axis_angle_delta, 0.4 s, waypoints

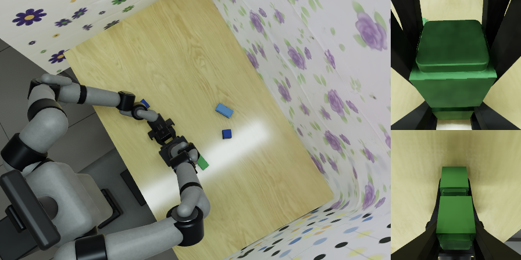R 312 5 81, -1 37 -93, -100 0 1, 31. L 313 7 18, 0 -89 -46, -100 1 0, 31. Camera 321 -143 1512, 6 10 -99, 82 -57 0

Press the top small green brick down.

right position: 0.1 -0.1 -0.3; rotation: -0.84 -0.36 -0.40 0.3; gripper: 1.9
left position: -0.2 0.0 -0.2; rotation: -0.92 0.36 -0.13 0.1; gripper: 1.9
